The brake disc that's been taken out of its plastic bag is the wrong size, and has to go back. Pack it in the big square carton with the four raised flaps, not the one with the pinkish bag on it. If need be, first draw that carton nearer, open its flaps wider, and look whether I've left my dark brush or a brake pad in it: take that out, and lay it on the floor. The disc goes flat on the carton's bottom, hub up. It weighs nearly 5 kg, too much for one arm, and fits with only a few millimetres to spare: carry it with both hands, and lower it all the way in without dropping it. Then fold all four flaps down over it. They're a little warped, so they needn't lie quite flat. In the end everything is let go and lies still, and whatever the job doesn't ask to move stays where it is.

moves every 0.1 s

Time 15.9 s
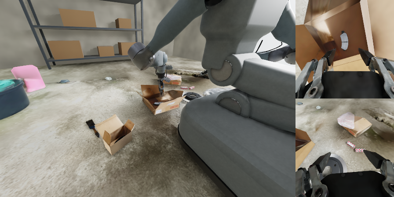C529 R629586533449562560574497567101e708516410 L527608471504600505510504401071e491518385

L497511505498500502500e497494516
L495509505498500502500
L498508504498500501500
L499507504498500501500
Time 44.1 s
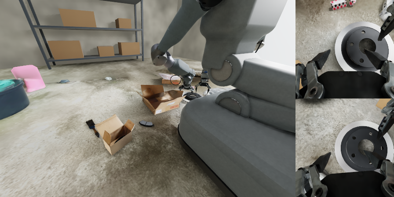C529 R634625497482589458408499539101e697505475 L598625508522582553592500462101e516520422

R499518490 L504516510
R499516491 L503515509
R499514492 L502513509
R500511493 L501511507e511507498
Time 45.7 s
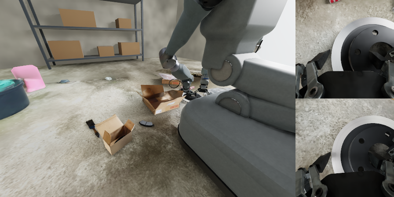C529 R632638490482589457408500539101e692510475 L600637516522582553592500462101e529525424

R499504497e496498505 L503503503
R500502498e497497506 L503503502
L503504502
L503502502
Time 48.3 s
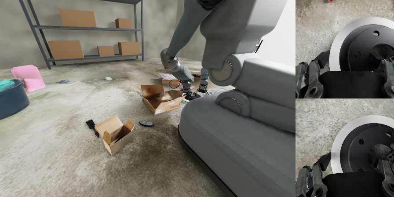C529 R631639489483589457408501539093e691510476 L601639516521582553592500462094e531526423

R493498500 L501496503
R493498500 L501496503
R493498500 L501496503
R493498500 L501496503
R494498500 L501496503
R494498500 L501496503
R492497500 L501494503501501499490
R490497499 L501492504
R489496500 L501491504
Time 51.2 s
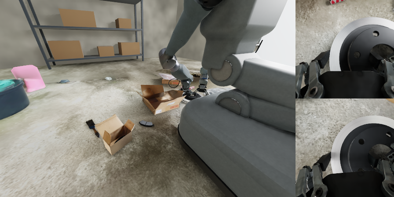C529 R629637489482589457408501539093e691509476 L599636517522582553592501462094e528526423

R496495499 L504492500
R496497499 L504494500
R496499499 L504496501
R496500499 L504497501
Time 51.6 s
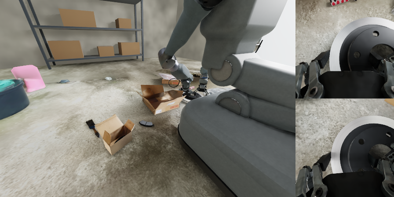C529 R629636489482589457408500539093e691509476 L599635517522582554592501462094e527526423

R497500499 L505497500
R497500499 L505497500
R497500499 L505497500
R497500499 L505497500
R497500499 L505497500
R497499499 L504497500
R497499499 L504497500
R497499499 L504496500
R497498499 L503496500
R497497500 L503495500
R498496500 L503494499
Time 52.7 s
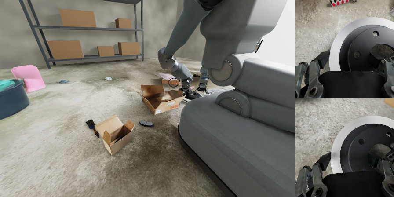C529 R629635489482588457408500539093e692508477 L599634517522581554592501462094e527525422

R497494500 L502492499
R497493500 L502491499
R497491500 L501489500
R497489500 L501487499
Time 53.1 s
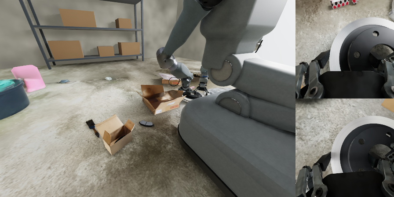C529 R628632489482588457408500539093e693507477 L598631516522581554592500461094e524525422

R496485500 L501483499e491499495
R495483500e507488505 L500480499
R495481500e507487505 L500478500
R495481499 L500479499
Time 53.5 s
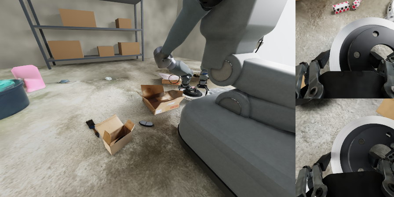C529 R627626489482588457408500539093e696503478 L597625516522581554592501461094e521524421

R495481499 L499478498
R495480499 L499478498
R495480500 L499477500
R495480500 L499477500e487488506
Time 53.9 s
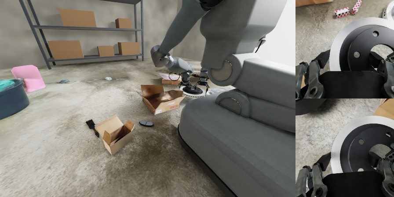C529 R626618488482588457408500539093e699499478 L596618515522582553592500461094e516522420

R494480500 L498477500e486486508
R494480500 L498477500
R494480500 L498477500
R494480499 L498477500
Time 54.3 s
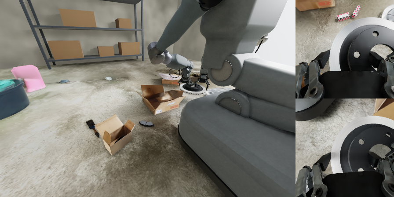C529 R625611488482588457408500538093e701496478 L595610515522582553592500462094e511518421

R495480500 L498477500e488485508
R494479500 L497476501e487482510
R493480500 L496477501
R492482500 L495478500
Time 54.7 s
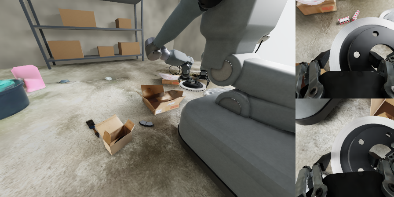C529 R623602487482588457408500538093e704492479 L593601514522582553592500462094e506512424

R489485498 L492482498
R486487497 L489484498e485481505
R482491496 L484488497e482478505
R477495495 L479491497
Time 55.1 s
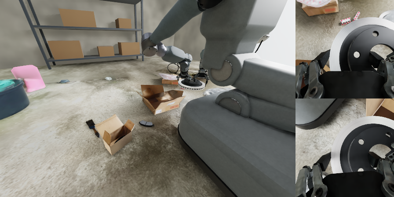C529 R618597485482588457408500538093e703492480 L588597512522582553592500461094e500506424

R474498494 L476495495
R474499493e486506510 L476497494
R473500493e485505510 L475498494e481482494
R473500492 L474498494e481480495
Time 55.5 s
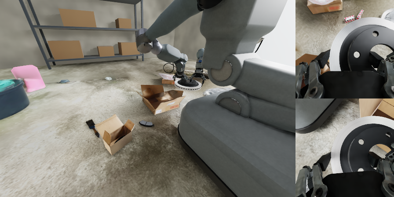C529 R608597482482588457408500539093e698495483 L578596510523582553592500461094e493501420

R472500492 L473498494
R472500492 L473498494
R472500492 L473499494
R472500492 L473499494
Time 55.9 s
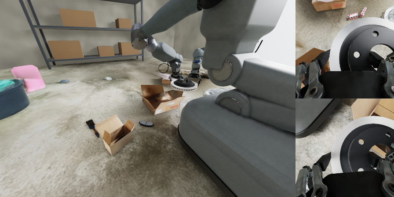C529 R599597480482588457408500539093e692499484 L569596507523582553592500461094e487497416

R472500492e480505510 L473499494
R471500492e479504511 L472499494e486485489
R471500492 L472499494e486484490
R471500492 L471499494
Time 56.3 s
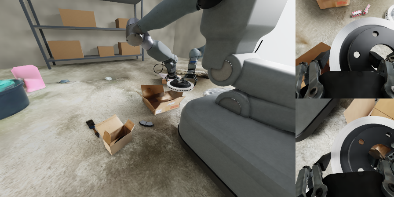C529 R589597477482589457408500539093e685501488 L559596504523582553592499461094e481492411

R471500491 L471499494
R471499492 L471499494
R471499492e477503509 L471499494
R471499492e476502509 L471499494
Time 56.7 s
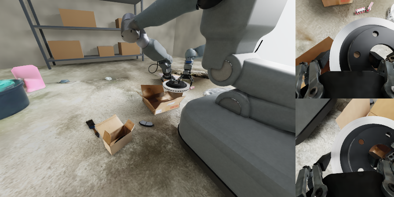C529 R579597473482588457408500539093e677504490 L549596501523581553592499461094e477488405

R471499491 L470499494
R470499491 L470499494
R470499491 L470500494
R470499492 L470500494
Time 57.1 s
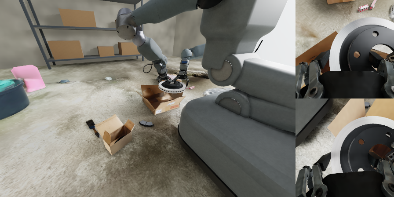C529 R568597470482588457408500539093e667506492 L538596497523582553592499461094e473484399

R470499492 L469500494
R470499491e473500506 L469500494
R470499491e473499507 L469500494
R470498491 L469499494
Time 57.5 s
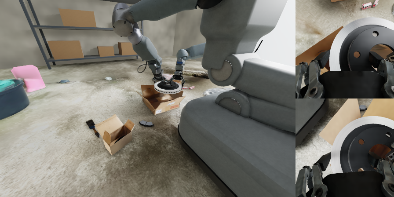C529 R558597467482589457408500539093e658507493 L528596494523581553592499461094e471480393

R470498491 L468500493500499501490
R470499491 L469500493
R472501491 L471502494
R474502492 L473503495
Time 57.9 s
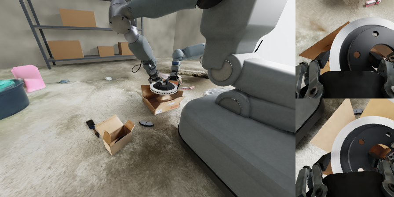C529 R548597464482588457408500539093e649509493 L518597491523582553592500461094e469478389

R480505493 L478507496
R483507494e482499500 L481509497
R488511495e486500500 L487513498
R492513495 L490516498
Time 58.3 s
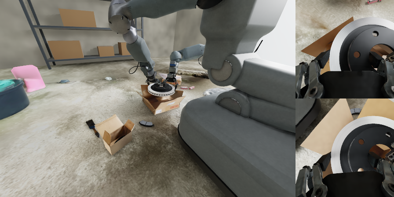C529 R544601463482589457408500539093e644509493 L514600491523581553592500461094e469478388

R494515496 L493518499
R495516496 L494520498
R495517495 L494520498
R495517495 L494520498
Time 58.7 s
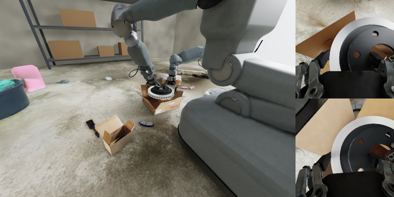C529 R544607463482589457408500539093e642511491 L514606491523581554592500461094e471482390

R495516495 L494520498
R495516496 L494520499
R495516495 L494519498
R494514495 L493517498
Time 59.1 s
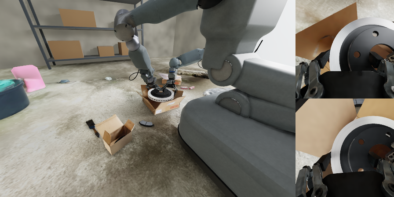C529 R544615463482589457408500539093e640513489 L514614491523581554592500461094e472486393

R495509495 L494512498
R495507495 L494510498
R495506496 L494509498
R495506495 L494509498
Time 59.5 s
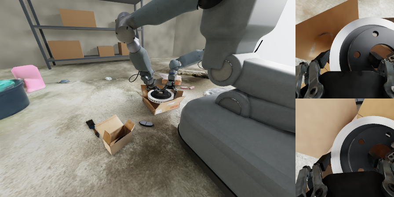C529 R544618463482589457408500539093e639514488 L514617491523581554592500461094e473488394

R495505495 L494509498
R495505495 L494509498
R494504495 L493508498
R494503495 L493506497
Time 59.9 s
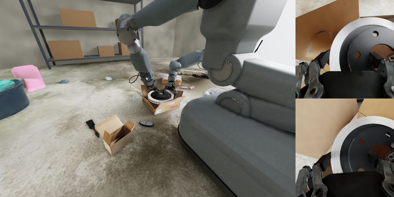C529 R544620463482589457408500539093e639515487 L514619491523581553592500461094e474489395

R494502495 L493505498
R495501495 L494505498
R495501495 L494504498
R495500495 L494503498
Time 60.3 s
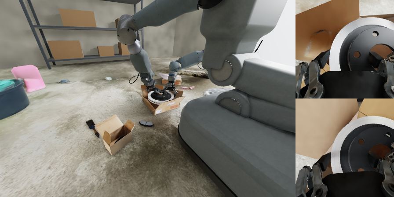C529 R544621463482589457408500539093e638515487 L514620491523581554592500461094e474489396

R494499495 L494503498
R495499495 L494503498
R495499495 L494503498
R495499495 L494503498
R494499495 L494503498
R494499495 L494502498
R494499495 L493502498
R495499495 L494502498
R494500494 L492503497
R493500494 L491504496
R493502493 L489506495
R493504493 L489508494
R494503494 L490507495
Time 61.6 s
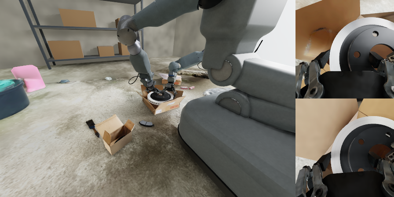C529 R543622463482589457408500540093e637516486 L513621490523581554592500460094e475490395

R496504495 L490508496
R496505496 L490510497
R496505496 L490509496
R496505495 L489509495
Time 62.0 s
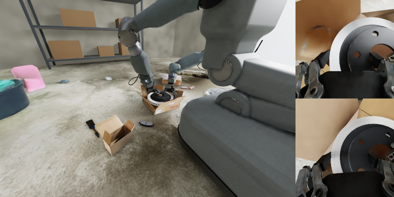C529 R543624463482589457408500540093e637517486 L513623490524581554592500460094e475491396

R496506495 L489510495
R497505496 L489510495
R497505495 L489510495
R496506496 L488511495
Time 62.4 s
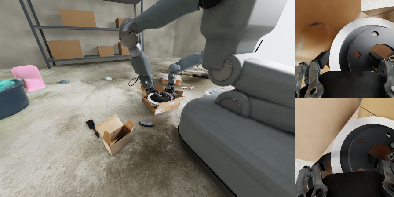C529 R543626463482589457408500540093e636517485 L513625490524581554592499460094e476493397

R496505496 L488510495
R496506495 L488510495
R496506496 L488511495
R496506495 L488511494
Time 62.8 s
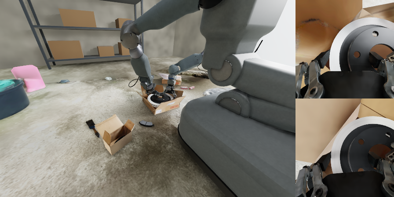C529 R543629463482589457408500540093e635518484 L513628491524581554592500460094e477494398

R496506495 L488511494
R496507495 L488512495
R496506496 L488511495
R496506495 L488511494
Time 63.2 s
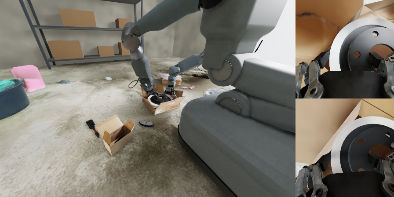C529 R543631463482589457408500540093e634519483 L514630491524581554592500460094e478496399

R496507495 L488511494
R496506495 L488511494
R496506495 L488511495
R496507496 L488511495
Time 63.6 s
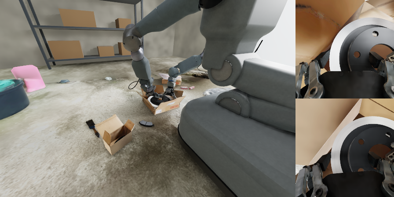C529 R543633463482589457408500540093e632519482 L513632490524581554592500460094e480498399

R496506496 L488511494
R496506495 L489511494
R497507495 L489512495
R497506496 L489511495
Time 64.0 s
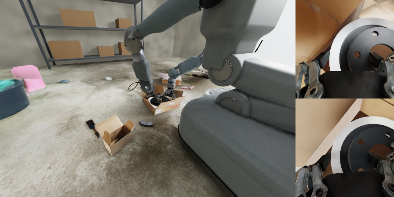C529 R543636463482589457408500540093e631520481 L513635491524581554592500460094e481500400

R496505495 L488510494
R495504495 L487509494
R495504495 L488509494
R496504495 L488509494
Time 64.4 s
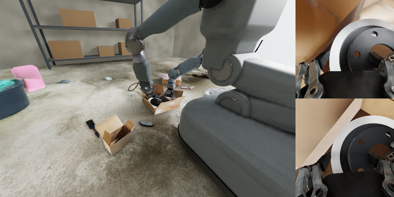C529 R543638463482588457408500540093e630520480 L513637491524580554592499460095e482501401

R496505494 L488510494
R496507494 L488511494
R500500500500500500490 L500500500500500500490
hold
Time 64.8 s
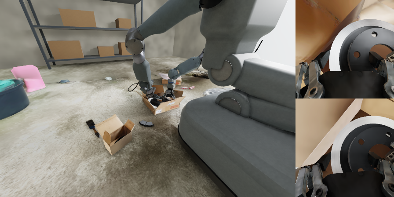C529 R543638463482588456408501540093e630520480 L514637491525580555591499460095e482501401

hold
L498502499
L498502499
L498502499
R499501499 L497502499
R499501499 L497502499
R499501499 L497502499
R498501499 L497502499
R499501499 L497502499
R499501499 L497502499
R498501499 L497502499
R498501499 L497502499
R499501499500500500514 L497502499499500500514
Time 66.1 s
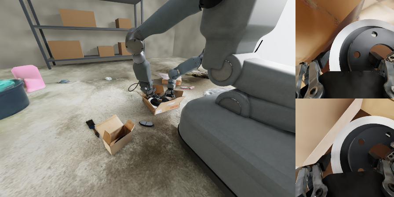C529 R543638463481588456408501540093e630520480 L514637491525580555591499460095e482501401

R499501499500500500508 L497502499499500500508
R499501499500500500507 L497502498500499500507
R500500500500500500500 L500500500500500500500
R500500500 L500500500
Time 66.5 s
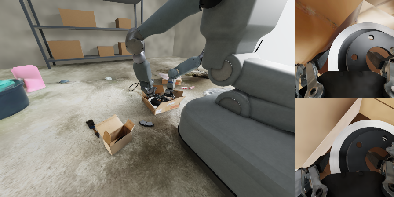C529 R542636462480587455408499539101e630520480 L516636492527579555591498458102e482501401

L499501499
R502501501 L498502499
R503502501 L497503498
R504502501 L497504498
R504503501 L496504497
R505504501 L496505496
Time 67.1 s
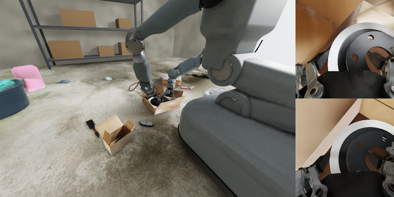C529 R542636462480587455408499540101e630520480 L516635492527579555591498458102e482501401

R505505501 L495506496
R506505501 L495506495
R506505501 L495506494
R506505501 L494506493
R506505501 L494507493
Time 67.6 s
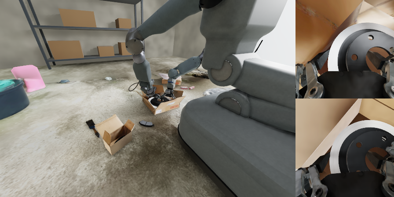C529 R541636462480587455408499539101e630520480 L516635492528578556591498458102e482501401

R506505501 L493507492
R506505501 L493507492
R506505501 L493507492
R507503502 L493505490
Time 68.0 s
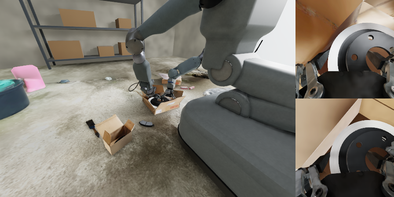C529 R541636462480587455408499539101e630520480 L516635492528578556591498458102e482501401

R507500503 L492502489
R509494506 L490497485
R510490509 L489494482
R512484513 L486489478
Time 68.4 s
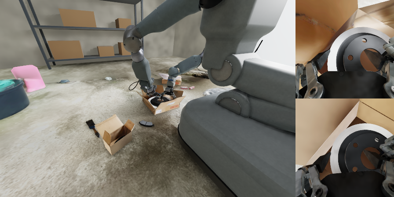C529 R541631463478587455408498539101e633519482 L518629492530576558590497457102e479498398

R517482516 L476488471497498502500
R517484517 L473495465496498503500
R517488513 L475502463495498504500
R516497507 L479510469494499504500
